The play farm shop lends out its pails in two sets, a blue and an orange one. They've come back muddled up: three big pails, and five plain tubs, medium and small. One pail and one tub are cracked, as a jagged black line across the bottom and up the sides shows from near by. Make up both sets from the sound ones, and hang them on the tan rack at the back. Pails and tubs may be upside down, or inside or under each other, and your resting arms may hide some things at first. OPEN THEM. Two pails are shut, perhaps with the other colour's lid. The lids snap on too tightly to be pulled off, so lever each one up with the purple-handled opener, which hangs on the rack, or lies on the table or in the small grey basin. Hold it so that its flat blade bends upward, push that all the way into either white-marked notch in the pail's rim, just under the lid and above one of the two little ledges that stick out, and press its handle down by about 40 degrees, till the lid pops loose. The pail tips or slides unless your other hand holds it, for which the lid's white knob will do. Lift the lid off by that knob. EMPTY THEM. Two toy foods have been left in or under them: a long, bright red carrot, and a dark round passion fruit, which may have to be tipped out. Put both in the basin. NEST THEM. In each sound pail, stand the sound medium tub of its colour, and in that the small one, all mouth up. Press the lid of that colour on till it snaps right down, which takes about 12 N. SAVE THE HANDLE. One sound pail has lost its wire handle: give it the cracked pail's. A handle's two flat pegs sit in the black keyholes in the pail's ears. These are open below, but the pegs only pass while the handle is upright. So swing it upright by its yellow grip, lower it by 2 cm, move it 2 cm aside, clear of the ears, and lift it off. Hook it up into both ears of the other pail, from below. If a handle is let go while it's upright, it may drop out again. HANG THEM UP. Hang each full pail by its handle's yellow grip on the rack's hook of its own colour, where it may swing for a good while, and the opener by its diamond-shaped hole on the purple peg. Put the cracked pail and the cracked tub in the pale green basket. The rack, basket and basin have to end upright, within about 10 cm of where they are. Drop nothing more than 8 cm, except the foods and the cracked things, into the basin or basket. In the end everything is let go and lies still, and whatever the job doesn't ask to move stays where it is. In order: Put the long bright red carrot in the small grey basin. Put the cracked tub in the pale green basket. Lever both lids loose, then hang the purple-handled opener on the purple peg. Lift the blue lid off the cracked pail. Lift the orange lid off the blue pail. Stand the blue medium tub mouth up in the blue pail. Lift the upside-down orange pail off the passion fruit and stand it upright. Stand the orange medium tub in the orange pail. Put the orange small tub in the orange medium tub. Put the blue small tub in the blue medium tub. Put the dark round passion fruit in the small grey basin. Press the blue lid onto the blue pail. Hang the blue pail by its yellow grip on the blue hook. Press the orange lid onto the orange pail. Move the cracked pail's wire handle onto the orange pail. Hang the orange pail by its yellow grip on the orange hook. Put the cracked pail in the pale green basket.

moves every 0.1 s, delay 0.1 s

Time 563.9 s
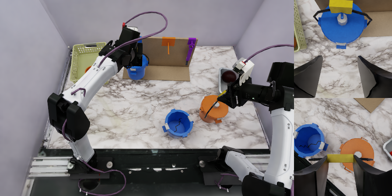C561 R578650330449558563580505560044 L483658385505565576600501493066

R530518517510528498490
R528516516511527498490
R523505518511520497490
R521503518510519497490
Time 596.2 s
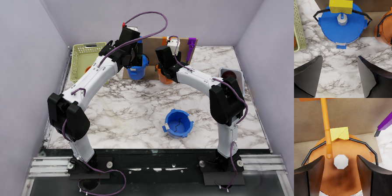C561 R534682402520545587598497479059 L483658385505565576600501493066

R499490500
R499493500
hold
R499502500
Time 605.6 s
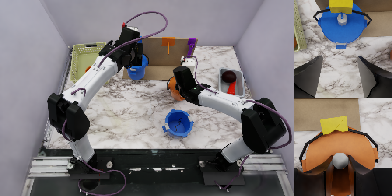C561 R552687370510553584599494491026 L483658385505565576600501493066

R531465481512498505490
R530466481512498504490
R529466482512498504490
R528467483513498505490
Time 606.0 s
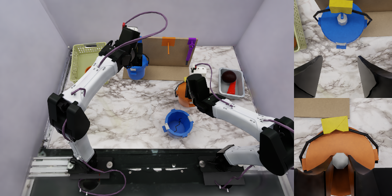C561 R561687360506554584600495496026 L483658385505565576600501493066

R527467484513498505490
R525467487512498505490
R522468489512499504490
R519470492512499504490
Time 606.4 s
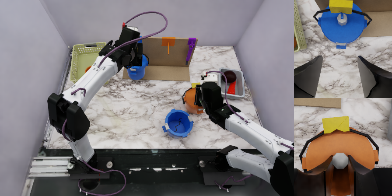C561 R570687351502554584600497500026 L483658385505565576600501493066

R516472494513499504490
R511472500513500504490
R507477505512501503490
R504481508511501502490
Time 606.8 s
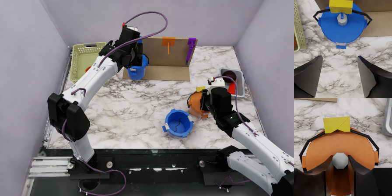C561 R574687346499553585600498502026 L483658385505565576600501493066

R503486510511502502490
R504489509510503503490
R504490509509503502490
R504493507507503502490
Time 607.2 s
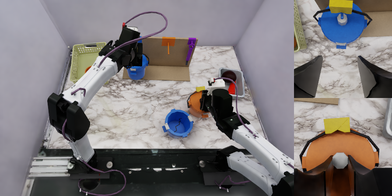C561 R573688347498549587600499503026 L483658385505565576600501493066

R504495506506503502490
R504498505505503501490
R504500504505503501490
R504500503504503501490
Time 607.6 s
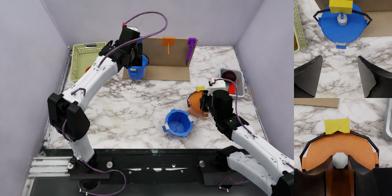C561 R574688348498546589600499503026 L483658385505565576600501493066

R504500503503503501490
R504500502502503501490
R504499502502503501490
R503500502501503501490
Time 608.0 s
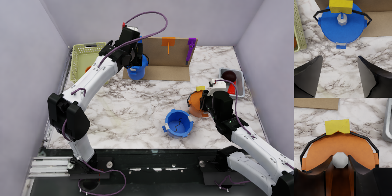C561 R574688349498544590600500503026 L483658385505565576600501493066

R503499501501503501490
R504499501501503500490
R504500501501503500490
R503500501501503501490
R503499501
R503499501501503501531
R503499501501503501531
R504499501501503500529
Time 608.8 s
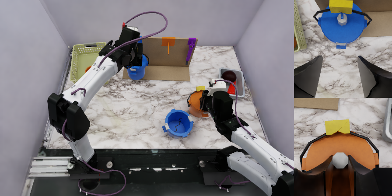C561 R574688349499544590600499502052 L483658385505565576600501493066

R502499501501502501505
R502499500
R502499500
R502499500
R502499500
R502499500
R502499500
R502499500
R502499500
R502499500
R502499500
R502499500
R502494500
R502490500
R502482502497502501512
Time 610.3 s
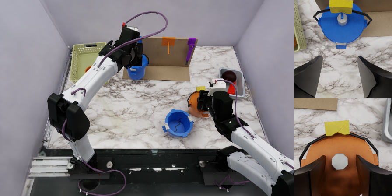C561 R574688349499544590600499502056 L483658385505565576600501493066

R502476504493501500512
R501472508486501500510
R500468513482501501500
R499468518481501502500
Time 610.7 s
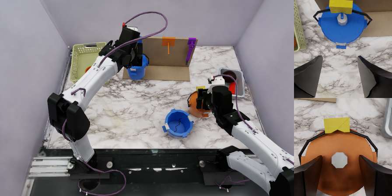C561 R574687349499560580600497504068 L483658385505565576600501493066

R499469520482501502500
R499475518481501502500
R499478517481501502500
R499479518481502502500
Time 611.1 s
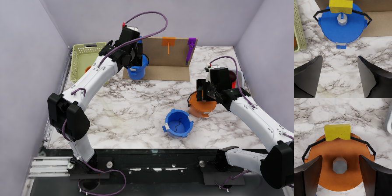C561 R574685353499580560600497505068 L483658385505565576600501493066

R500479518482502502500
R500481518482501501500
R500482518482501500500
R500484518481501500500
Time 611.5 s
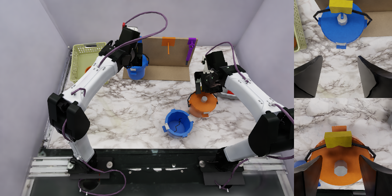C561 R573685356499592540600499505068 L483658385505565576600501493066

R501486517481501500500
R502485512488501500500
R504485510490501500500
R503484508492501499500
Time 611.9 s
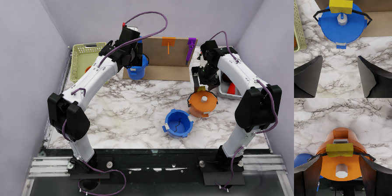C561 R573687359499599515600500507068 L483658385505565576600501493066

R502482514494501500500
R502486515494501499500
R503488513492501499500
R504487512495501499500
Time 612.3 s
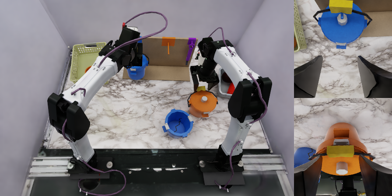C561 R572687362499600501600500508068 L483658385505565576600501493066

R504487511496501500500
R504486508497502500500
R504484509
R503484509504502499500
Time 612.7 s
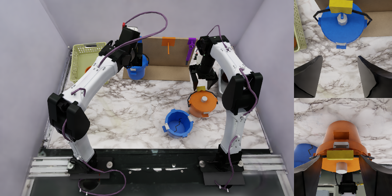C561 R572687363499600492600501508068 L483658385505565576600501493066

R503485507505502499500
R503484509507502499500
R503485510508502499500
R503487511508501500500
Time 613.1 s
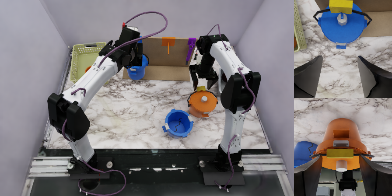C561 R572686363499600491600501508068 L483658385505565576600501493066

R503489508506501500500
R503491507505501500500
R502492505505501500500
R501495502503500499500
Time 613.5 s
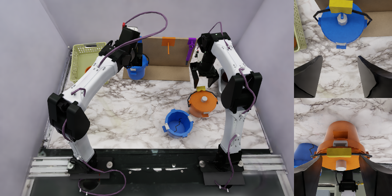C561 R573685365499600494600502507068 L483658385505565576600501493066

R500496500
R500497499
R500499499
hold
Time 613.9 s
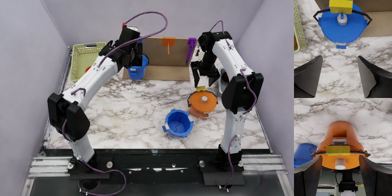C561 R573683365499600496600501507068 L483658385505565576600501493066

R499502499
R499502499
R499502499
R499502499
R499502499
R500502499
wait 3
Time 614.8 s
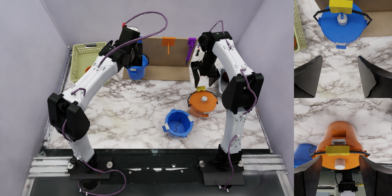C561 R573684365500600496600500507068 L483658385505565576600501493066

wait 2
R499503499498500500500
R498506498496499500500
R497509497495499500500
R497512497495499500500
R497515498494499500500
R497518498494498500500
R497517498494498500500
R497519498494498500500
R497520499494498500500
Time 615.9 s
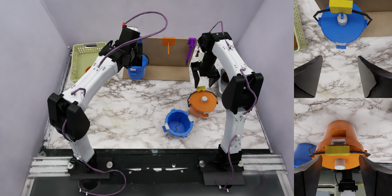C561 R573684364500600494600500507068 L483658385505565576600501493066

R497519499495498500500
R496518500495498500500
R496516500496498500500
R496514500496498500500
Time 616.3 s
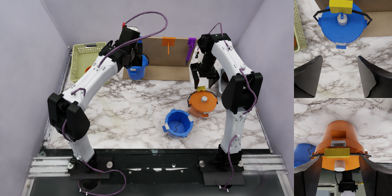C561 R573686364500600493600500507068 L483658385505565576600501493066

R497514500496498500500
R497513500496499500500
R497512500496499500500
R498509500497499500500
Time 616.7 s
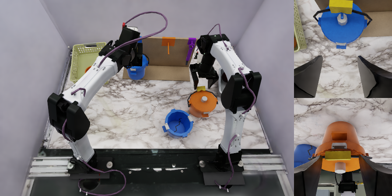C561 R573688364501600491600500507068 L483658385505565576600501493066

R499503500
hold
R500497500
R500497500
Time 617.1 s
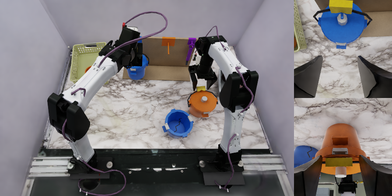C561 R573690364501599490600500508068 L483658385505565576600501493066

R500497500
R500497500
R501497500
R500497500
R500497500
R500497500
R500497500
R500497500
R500497500
R500497500
R500497500
R500497500
R500497500
R500497500501500500460
R500498500501500500460
R500498500501500500460
R500498500501500500460
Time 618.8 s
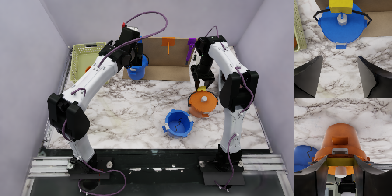C561 R573690364501599489600500508044 L483658385505565576600501493066

R500498500501500501460
R500498500500500501460
hold
hold
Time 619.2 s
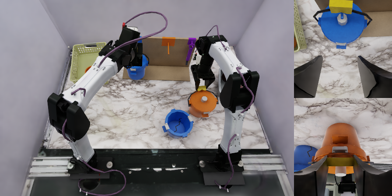C561 R573689364501600491600500508044 L483658385505565576600501493066

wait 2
R500499498502501501490
R500496497506501501490
R501491494511501501490
R501487492516502502490
R501484494522502502490
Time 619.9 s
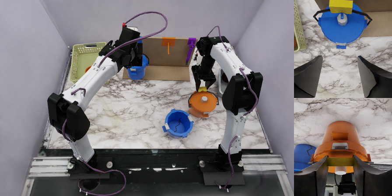C561 R573687361499600496600501508044 L483658385505565576600501493066

R501485496526502503490
R500489498528502503490
R499492501529502503490
R499494502530502502490
